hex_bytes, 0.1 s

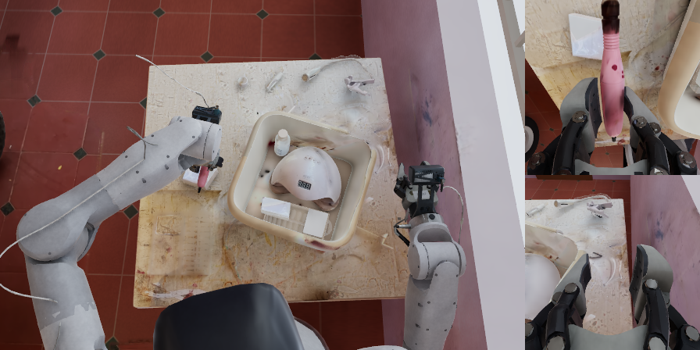R 351 986 403, -2 23 97, 100 0 3, 41. L -153 1038 433, -3 98 18, 98 7 -20, 22. Camera 1206, -1 93 36, 100 1 0

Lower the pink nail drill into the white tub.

800800800800800800AF182385A7FA82D803807E97
